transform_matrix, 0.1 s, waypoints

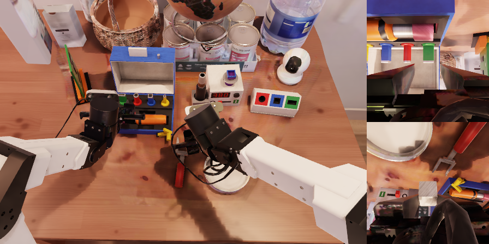R 351 -45 100, 57 16 -81, -26 96 0, 30. L 456 185 78, 87 -2 -49, 2 100 0, 41. Camera 4 -3 778, 49 1 -87, 3 -100 1
right matrix: -0.777 -0.264 0.572 0.351 -0.212 0.965 0.157 -0.045 -0.593 0.000 -0.805 0.100; gripper: 0.030
left matrix: -0.491 0.021 0.871 0.456 0.008 1.000 -0.019 0.185 -0.871 -0.002 -0.491 0.078; gripper: 0.041

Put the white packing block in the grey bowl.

right matrix: -0.712 -0.430 0.555 0.310 -0.339 0.903 0.264 -0.102 -0.614 0.000 -0.789 0.095; gripper: 0.022
left matrix: -0.501 -0.006 0.865 0.458 -0.004 1.000 0.004 0.184 -0.865 -0.002 -0.501 0.073; gripper: 0.040
